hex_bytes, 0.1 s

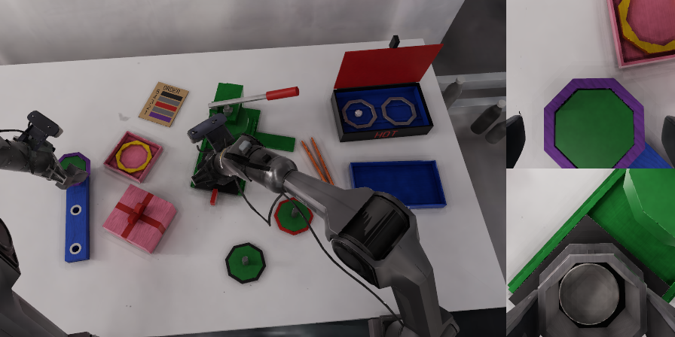R -74 799 385, -26 89 37, 84 2 54, 64. L -413 782 379, 24 91 33, 81 0 -59, 95. Camera 860, 0 91 42, 100 0 0

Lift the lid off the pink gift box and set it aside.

7F47FE80D7FB7E98147FC800800800800800800142
